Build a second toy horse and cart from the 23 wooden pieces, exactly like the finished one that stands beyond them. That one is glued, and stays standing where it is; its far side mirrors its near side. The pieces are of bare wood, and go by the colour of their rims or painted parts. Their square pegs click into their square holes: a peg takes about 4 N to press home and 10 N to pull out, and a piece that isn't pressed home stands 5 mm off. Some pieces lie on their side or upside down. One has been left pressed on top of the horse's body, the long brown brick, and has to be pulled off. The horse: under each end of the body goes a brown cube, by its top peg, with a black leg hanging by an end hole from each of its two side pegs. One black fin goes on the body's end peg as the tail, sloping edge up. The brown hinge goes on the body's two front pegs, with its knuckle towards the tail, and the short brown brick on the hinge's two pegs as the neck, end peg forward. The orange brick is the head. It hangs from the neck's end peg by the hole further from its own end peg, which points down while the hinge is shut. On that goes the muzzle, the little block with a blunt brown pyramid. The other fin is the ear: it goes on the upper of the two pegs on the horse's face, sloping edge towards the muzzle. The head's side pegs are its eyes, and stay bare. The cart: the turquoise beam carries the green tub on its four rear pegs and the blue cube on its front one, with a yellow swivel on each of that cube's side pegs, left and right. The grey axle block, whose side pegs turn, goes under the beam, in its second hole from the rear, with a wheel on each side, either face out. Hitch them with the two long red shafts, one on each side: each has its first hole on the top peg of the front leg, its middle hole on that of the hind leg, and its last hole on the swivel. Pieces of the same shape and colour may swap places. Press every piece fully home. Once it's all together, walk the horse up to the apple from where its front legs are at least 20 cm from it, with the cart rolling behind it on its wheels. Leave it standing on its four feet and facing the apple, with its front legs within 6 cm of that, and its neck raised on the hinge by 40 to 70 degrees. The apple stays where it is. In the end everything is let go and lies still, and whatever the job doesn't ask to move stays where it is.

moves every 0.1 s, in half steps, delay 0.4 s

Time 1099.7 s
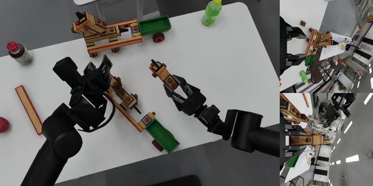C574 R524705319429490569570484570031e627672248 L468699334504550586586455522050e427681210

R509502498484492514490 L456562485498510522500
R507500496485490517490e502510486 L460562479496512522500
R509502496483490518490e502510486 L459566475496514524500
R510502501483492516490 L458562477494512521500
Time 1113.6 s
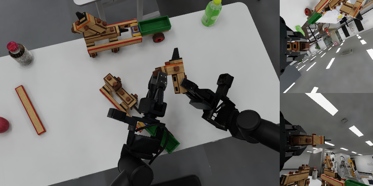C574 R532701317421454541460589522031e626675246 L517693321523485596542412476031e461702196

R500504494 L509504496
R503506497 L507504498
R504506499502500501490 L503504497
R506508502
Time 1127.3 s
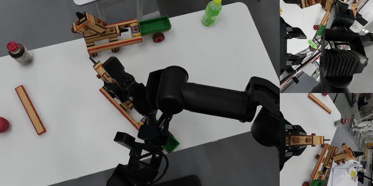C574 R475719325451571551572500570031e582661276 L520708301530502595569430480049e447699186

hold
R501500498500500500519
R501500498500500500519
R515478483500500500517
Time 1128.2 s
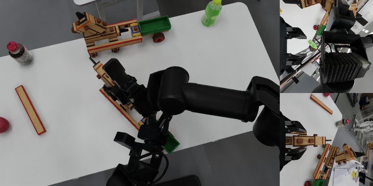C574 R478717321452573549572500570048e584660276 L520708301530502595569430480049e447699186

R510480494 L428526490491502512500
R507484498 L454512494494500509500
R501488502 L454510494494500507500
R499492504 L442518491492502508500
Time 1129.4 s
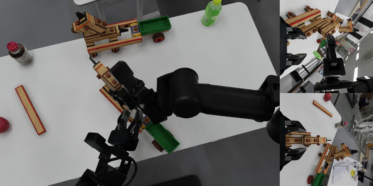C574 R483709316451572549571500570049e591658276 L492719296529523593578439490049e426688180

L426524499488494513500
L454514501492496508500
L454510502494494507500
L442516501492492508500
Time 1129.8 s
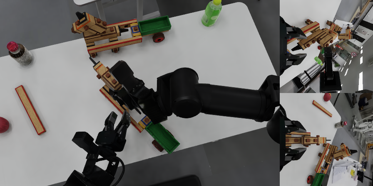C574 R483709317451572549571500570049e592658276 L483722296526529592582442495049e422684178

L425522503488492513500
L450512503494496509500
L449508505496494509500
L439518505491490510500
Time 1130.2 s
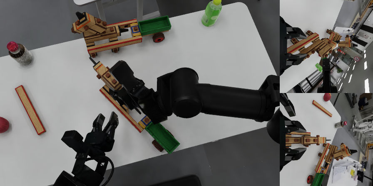C574 R483709317451572550572500570049e592658276 L471727295519538591585448504049e417679177

L426522506489488512500
L451510506494494509500
L451510506494494509500
L438516507489490510500
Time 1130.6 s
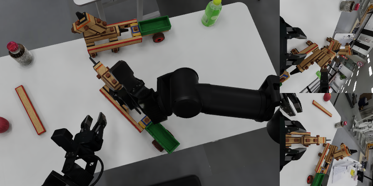C574 R483709317451572550572500570049e592658276 L459732295512545588588455512049e414676176

L424518507489488512500
L450508508494492509500e498498499
L451510506494492509500e500500500
L441518503491490510500
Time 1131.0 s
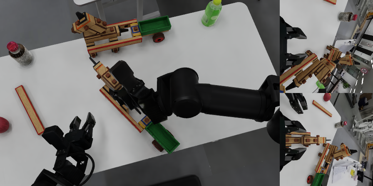C574 R483709317451572550572500570049e592658276 L448736295503553585590461520049e412673177

L425522503489488512500
L450508508494492507500
L450508508494492509500
L438516507489492510500
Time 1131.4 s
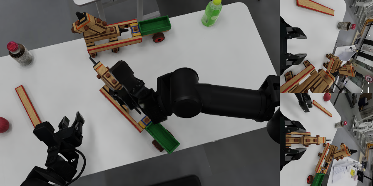C574 R483709317451572550572500570049e592658276 L439739296496557582591468527049e411673177

L426518508489490512500
L449508507494492509500
L452510508494492509500
L440516507489490510500
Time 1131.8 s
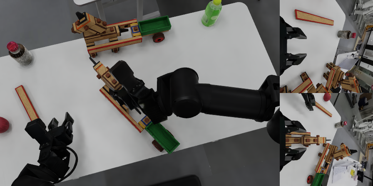C574 R483709317451572550572500570049e592658276 L427743296487563577591476535049e411672179

L432516507489488510500
L455510507494492507500
L463508507496494507500
L464510505494496507500
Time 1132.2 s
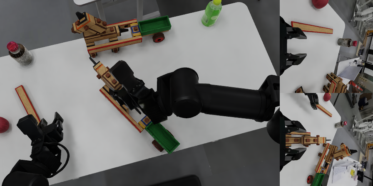C574 R483709317451572550572500570049e592658276 L414748296477568570589487543049e411672182

L466508506495496505500
L472504505497496505500e506510508
L478504505497496503500e507510506
L481504501498496501500
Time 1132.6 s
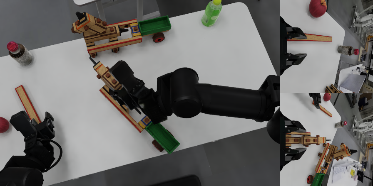C574 R483709317451572550572500570049e592658276 L406750297470569566588492547049e411672185

L483502502497496503500
L484500506
L486500507499498502500
L485502502
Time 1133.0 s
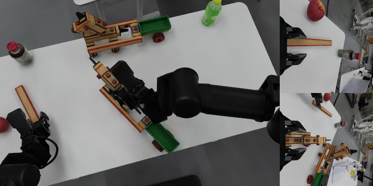C574 R483709317451572550572500570049e592658276 L401752297467571563587497550049e412673186

L491500504499498502500
L495500503
L501498504
hold
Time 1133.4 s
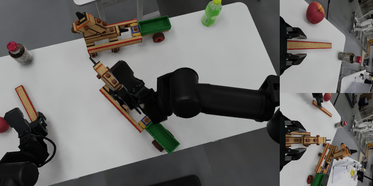C574 R483709317451572550572500570049e592658276 L398753297464571561586499552049e413674187

L499496502
hold
L493510511
L489518518
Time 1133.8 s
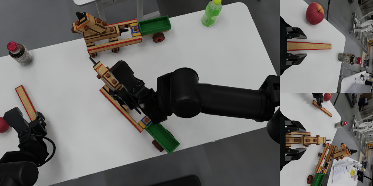C574 R483709317451572550572500570049e592658276 L397753297464571560585499552049e413674188

L489522518
L492516516
L493512513
L495510511
L494510509
L496510509
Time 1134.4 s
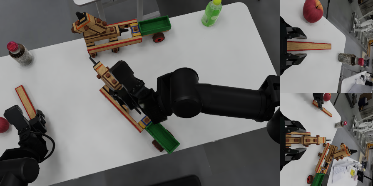C574 R483709317451572550572500570049e592658276 L395757300463571560585500552049e415676191

L496510509
L498508508
L497504503500502500460
L499502502500502500460
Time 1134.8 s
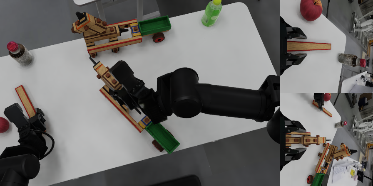C574 R483709317451572550572500570049e592658276 L393759302463571560585500552049e416677194

L500500500500500500463
L500500500500500500470
L500500500500500500470
L500500500500500500470
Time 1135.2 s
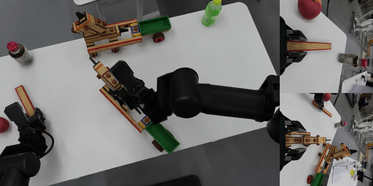C574 R483709317451572550572500570049e592658276 L393760304464571561586500552034e417678196

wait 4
R497496495501488504500 L500474500
R495490488502476507500 L500450500
R499490487504474507500 L511434499499510502490
R497490487504474507500 L525434492499522502490
R502496492501486502500 L517458492500516500490
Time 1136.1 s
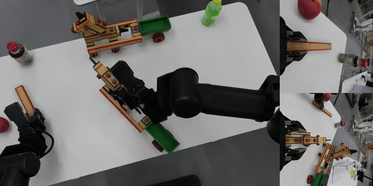C574 R482708316448571548569501573049e593658276 L393759303464571560586500552031e416676195

R502494494501484502500 L521468489499520502490
R495492486502476507500 L539464483499534502490
R499492487502474507500 L544456482499538504490
R497492487502474507500 L542458480497538503490
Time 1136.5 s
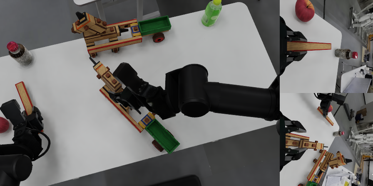C574 R481706314438567540556502583049e597655277 L396747303469571563590501543031e410670190

R497488489504474507500 L548458482497538503490
R497490487504474507500 L541454484499538504490
R497490487502474507500 L545454485499538502490
R497492487502474507500 L541454484499538504490
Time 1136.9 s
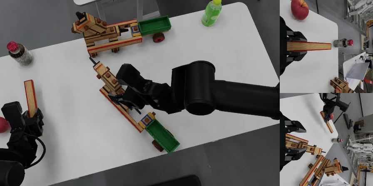C574 R480704311428563528539504592049e600653277 L405740299486572568598502518031e405662185

R498490491502474507500 L543454484499538504490
R499492489502474507500 L543454484499538504490
R498490491504476507500e503506497 L544454482499538504490
R498492491502474507500e499508498 L543454484499538502490
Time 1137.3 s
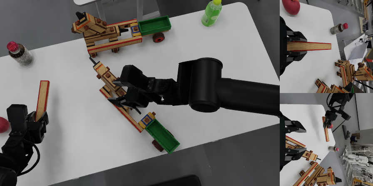C574 R479701308420558516522503598049e603652277 L414732296502572569600504494031e402655182

R497494489500474508500 L543454484499538502490
R496494491502476507500 L543454484499536504490
R495494486502474507500 L543452484499538504490
R495490488502474507500 L545452485499538502490
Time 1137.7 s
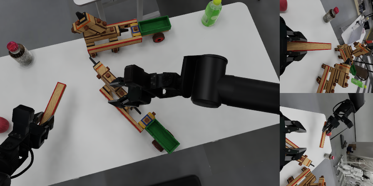C574 R478698305415553498499501600049e603651277 L424722292522573564592505462031e399647180

R495492488502474507500 L543452486499536502490
R495492488502474507500 L543454484499538504490
R494494490502476507500 L540454488501536504490
R494494492502480507500 L535460491501530502490
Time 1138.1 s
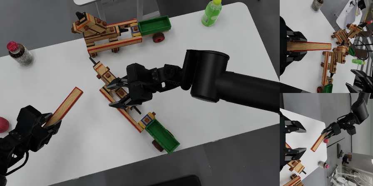C574 R478696302414548484482499598049e602652277 L433714288536575556580506441031e399643179

R496496493501484504500 L529468493502522501490
R492500490501486504500 L524474496502518501490
R488502489501486504500 L520476495500516500490
R488504489501488502500 L517480496500514500490
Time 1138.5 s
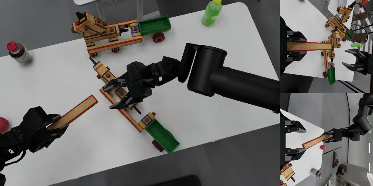C574 R477694300416544469464496593049e598652278 L441706285547577543562506422031e398642180

R492504492499492502500 L513484499502510501490
R492506492 L508490502502506501490
R489510493 L504494501
R487510493 L503496503
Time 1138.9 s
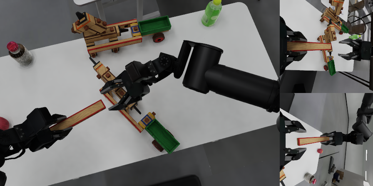C574 R475693298418542460454493588049e594653278 L446701283553577536550506414031e398642181

R487510493
R489508493
R495506495
R499506498
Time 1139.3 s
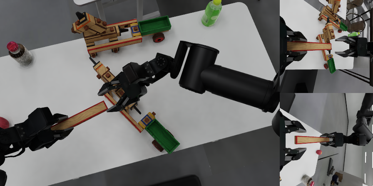C574 R473694297419541459452493588049e592654278 L447700283553577535548506412031e398642182

R501506498
R501504498
R501504498
R501504498
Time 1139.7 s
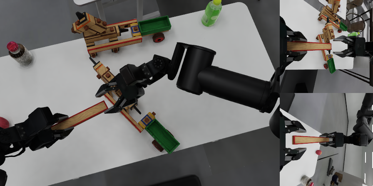C574 R472694296419541459452493587049e591654278 L447700283554577535548507412031e398642182

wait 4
R478512490
R461520482
R461520475
R469516484
R474514489
R480512491
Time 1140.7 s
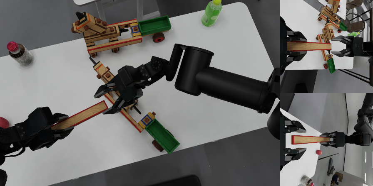C574 R468697294419541459452493588049e588655278 L447700283554577535548507412031e398642182

R484508492
R487506495
R487506495
R489508495
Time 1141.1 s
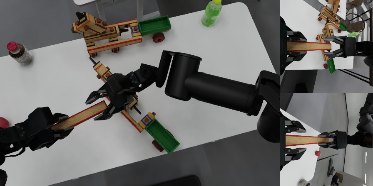C574 R463699291419541459452493588049e584657278 L447700283554577535548507412031e398642182

R487506493
R489506495
R494502498502500501460
R498502499500500500460
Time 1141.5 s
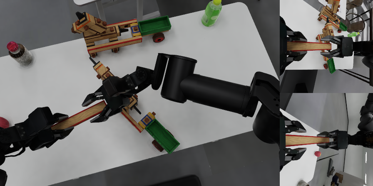C574 R460701290419541459452493588049e581658277 L447700283554577535548507412031e398642182

R500500500500500500463
R500498500500500500470
R500498500500500500470
R500498500500500500470
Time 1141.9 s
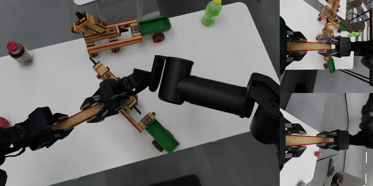C574 R459702289419541459452493588034e580659277 L447700283554577535548507412031e398642182

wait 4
L500500500500500500519
L500500500500500500519
L495476495500500500516
L492454490500502500505
R518500509500506500490 L508450486498512514500
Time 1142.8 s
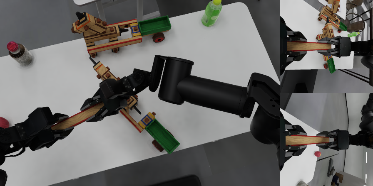C574 R459702289419541459452493588031e580658277 L447700283554577535548507412032e398641182

R535500517500514500490 L528458480498522524500
R552502524498520499490 L548462482498526524500
R558502523498522499490 L546470481497526526500
R562504524498522499490 L549474480497528526500
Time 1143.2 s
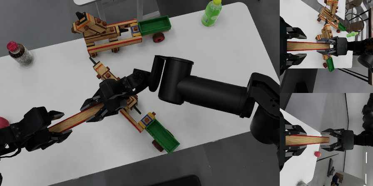C574 R459701289418541460453493588031e582658277 L446695281553578533546507412049e398640182

R560502524498522501490 L549474480497528526500
R560502524498522499490 L548478483497528528500
R560502524498522499490 L547484487497528528500
R559500526498522499490e563506473 L545492495499528527500
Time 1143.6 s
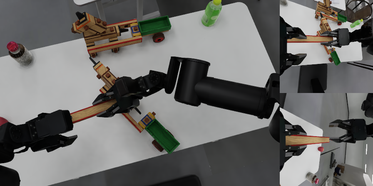C574 R469701294413541471466493594031e593658276 L454688277541588523528512405049e399641189

R561504526498524499490e559506470 L541500500499526527500
R560502524498524501490 L539512508499526527500
R560504522498522499490 L538518514499528527500
R560502524498522499490 L533528523499528529500
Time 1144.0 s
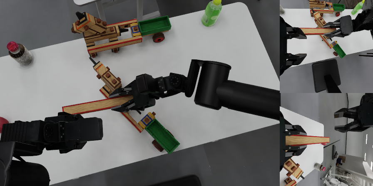C574 R481701299410541485481494598031e607657273 L462684275526595515506514401049e401642201

R560502524498522499490 L531536531501526529500
R560502524498522499490 L530544537503526528500
R558502523498522499490 L527550540504526526500e538478560
R537502516500514500490 L514536526500516516500e527474540
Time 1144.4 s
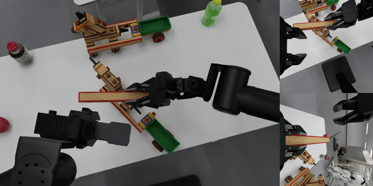C574 R494701305409541502500495600031e619656267 L471687278507599513481514403049e407640216

R532502512500512500490 L509534529502512517500
R537500516499514502490 L512542542505516520500
R539500516499514502490 L516548535502518517500
R538502514498514499490 L511548538502516517500
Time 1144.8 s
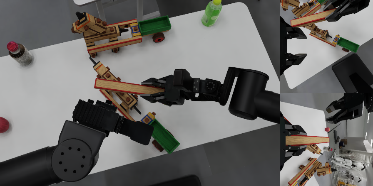C574 R504702310410541514513496599031e626654263 L476694285494599515464512407049e414638227

R540500514498516499490 L511550544504516517500
R541500517500516500490e523500475 L514552543504516517500
R539502516500514500490e521502474 L512552542503516519500e546502537
R540504514498516499490 L512556542503518519500e549504535
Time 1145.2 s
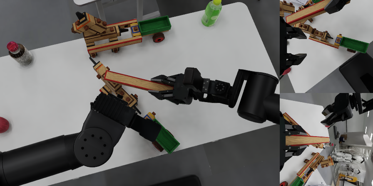C574 R511701313411540522523497597031e631653259 L479702293484597520452510413049e420637235

R538504514498514499490 L510548542504516517500
R525502508500508500490 L504530524501508511500
R520500509500508500490 L504526517502508509500
R519500507500508500490 L503528519502508509500
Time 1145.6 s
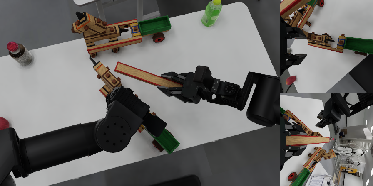C574 R520701317415541533535497594031e636652255 L483713304474593527439506421049e430638242

R519500507500506500490 L504530517499508510500
R515500506498506501490 L503526513500506508500
R513500505 L501520511500504506500
R509500504500504500490 L502518507501504504500
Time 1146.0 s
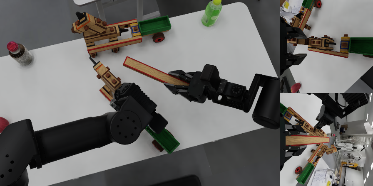C574 R524701319417541538540497592031e638650253 L484717309470590531434504425049e435639246

R509500504 L502516507501504504500
R508500502500504500490 L501518504499504504500
R510500503 L500516506499504504500
R508500502 L498514506499502504500
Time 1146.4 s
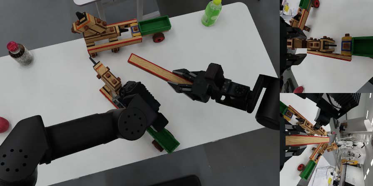C574 R527701320418541541544498590031e639650251 L486721313467588534430502428049e440640248

R505500503 L499510502e502516499
L499508498e499514496
L497506495
L497504497
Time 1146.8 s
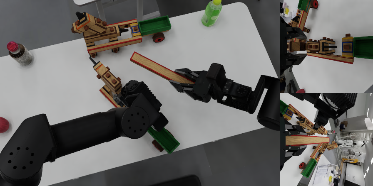C574 R528701320419541542545498589031e640649251 L486723315467587535428501430049e441641249

L497504497
L497504497
L497502497
hold
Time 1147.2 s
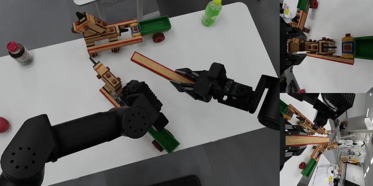C574 R529701321419541542545498589031e640649251 L486724315466587536428500431049e442643248

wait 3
L494518507
L489532512
L487534511501500502500
L490528508
L492524506
